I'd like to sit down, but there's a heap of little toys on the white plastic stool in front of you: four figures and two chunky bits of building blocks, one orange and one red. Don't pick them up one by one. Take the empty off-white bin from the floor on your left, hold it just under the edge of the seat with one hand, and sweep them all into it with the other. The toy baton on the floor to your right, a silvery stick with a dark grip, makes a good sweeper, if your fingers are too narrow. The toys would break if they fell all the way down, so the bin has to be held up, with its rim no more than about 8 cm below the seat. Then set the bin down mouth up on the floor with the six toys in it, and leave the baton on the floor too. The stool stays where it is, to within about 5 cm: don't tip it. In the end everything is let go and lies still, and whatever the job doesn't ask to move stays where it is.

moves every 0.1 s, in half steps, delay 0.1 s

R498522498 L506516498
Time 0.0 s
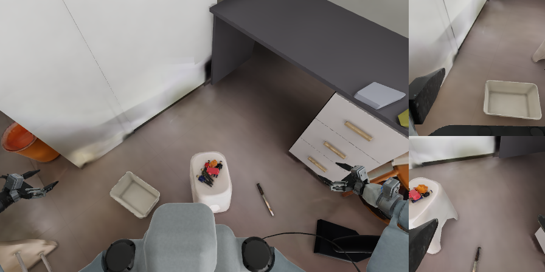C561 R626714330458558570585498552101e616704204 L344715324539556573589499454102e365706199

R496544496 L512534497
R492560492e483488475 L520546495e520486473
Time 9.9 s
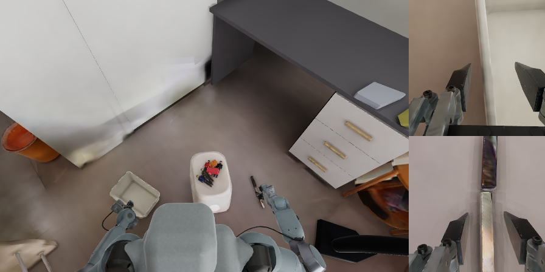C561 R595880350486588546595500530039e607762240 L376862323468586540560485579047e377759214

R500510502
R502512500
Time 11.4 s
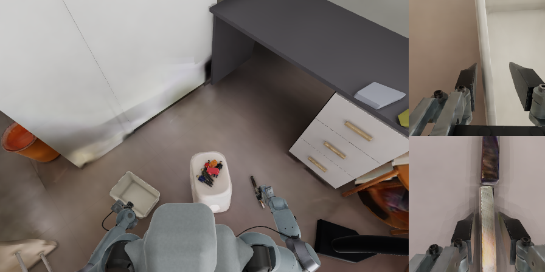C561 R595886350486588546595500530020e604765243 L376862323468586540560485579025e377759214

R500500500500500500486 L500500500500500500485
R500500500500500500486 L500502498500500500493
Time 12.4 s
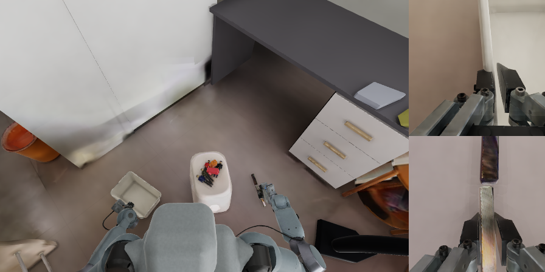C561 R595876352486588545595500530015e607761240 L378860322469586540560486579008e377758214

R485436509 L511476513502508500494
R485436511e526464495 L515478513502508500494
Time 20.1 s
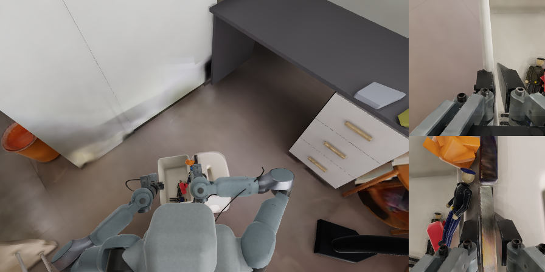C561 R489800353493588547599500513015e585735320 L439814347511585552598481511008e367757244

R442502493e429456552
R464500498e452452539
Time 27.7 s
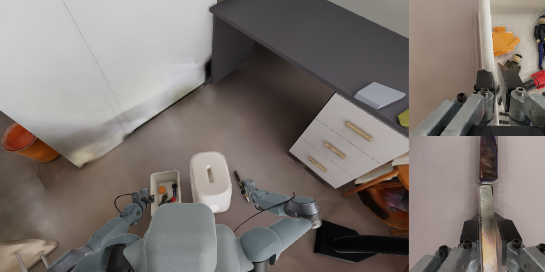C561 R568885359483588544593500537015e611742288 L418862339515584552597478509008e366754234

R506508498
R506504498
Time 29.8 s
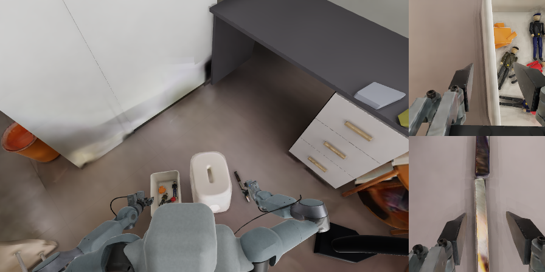C561 R572876354483588544593499537044e617734282 L415851332514585551597478509044e358740232

R500442468e531462450 L498428456e468400506
R495468482 L499460476
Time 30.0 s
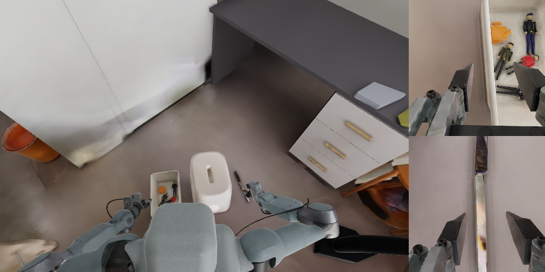C561 R574869351483588544593499537044e621729277 L414842327515585551597478508044e354729232

R496490494 L502488492
R496500498
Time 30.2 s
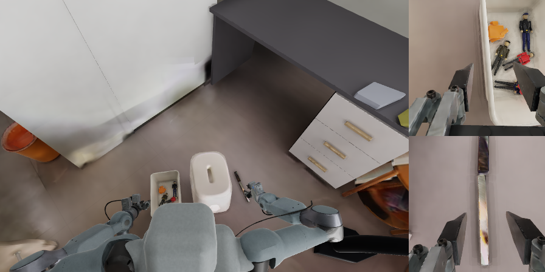C561 R573866349483588544593500537044e622727275 L414839325515585551597478507044e353723233

hold
hold
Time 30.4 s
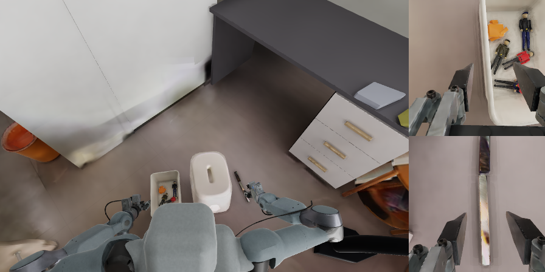C561 R573866349483588544593500537044e622727275 L414839325515585551597478507044e353723233

hold
hold
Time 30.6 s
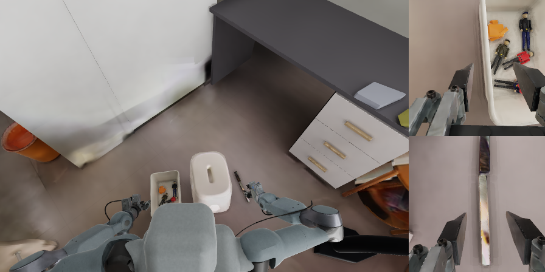C561 R573866349483588544593500537044e622727275 L414839325515585551597478508044e353723233

hold
hold
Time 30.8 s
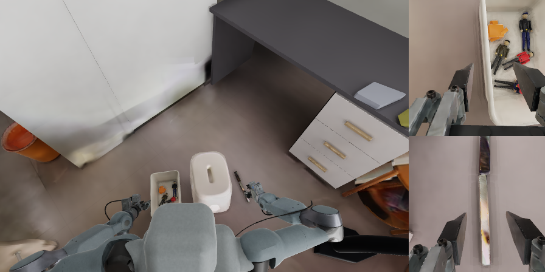C561 R573866349483588544593500537044e622727275 L414839325515585551597478508044e353723233

hold
hold
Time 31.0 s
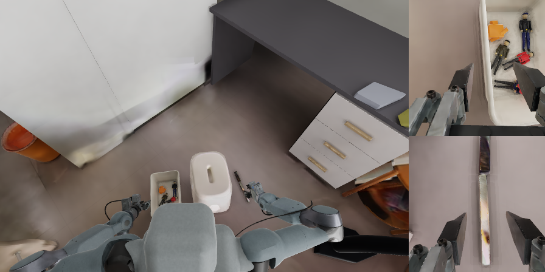C561 R573866349483588544593500537044e622727275 L414839325515585551597478508044e353723233

hold
hold
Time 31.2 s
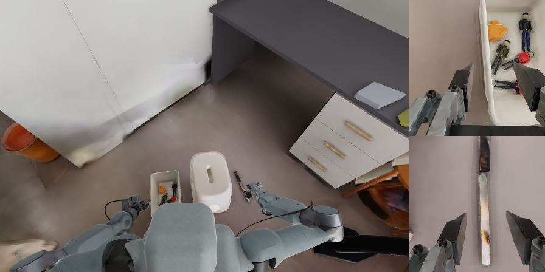C561 R573866349483588544593500537044e622727275 L414839325515585551597478508044e353723233

hold
hold
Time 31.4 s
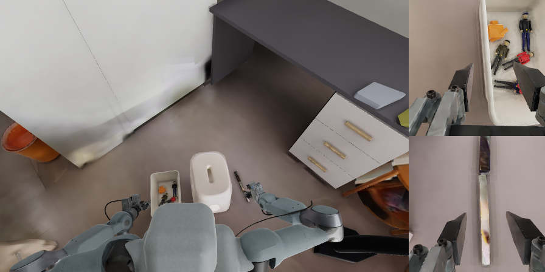C561 R573866349483588544593500537044e622727275 L414839325515585551597478508044e353723233

done
